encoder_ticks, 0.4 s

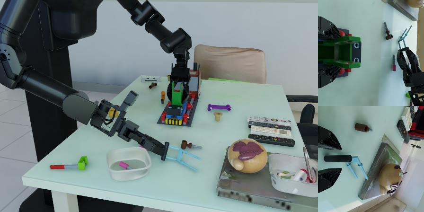R joints 20 -22 17 -90 -1 1 -16, 403 -253 36, 90 0 -44, 17 -93 34, 37. L joints -27 48 -57 -93 16 13 -45, 377 91 91, 4 -71 -71, -100 -7 1, 42. Camera 648 -1114 556, -26 89 -37, 96 28 0
2273,1797,2238,1021,2037,2058,1865,37,1737,2596,1398,990,2226,2193,1541,42

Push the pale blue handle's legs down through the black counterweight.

2252,1803,2242,1047,2038,2055,1869,0,1737,2596,1398,990,2226,2193,1541,0
